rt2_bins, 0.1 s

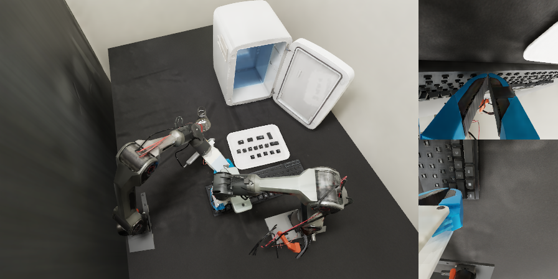R 82 13 40, 5 0 -100, -96 -26 -5, 3. L 173 -75 31, -39 -55 -73, 63 -74 22, 0. Camera -135 26 955, 48 0 -88, -2 -100 -2

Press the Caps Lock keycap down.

0 128 127 126 128 128 128 251 128 128 128 128 128 129 255
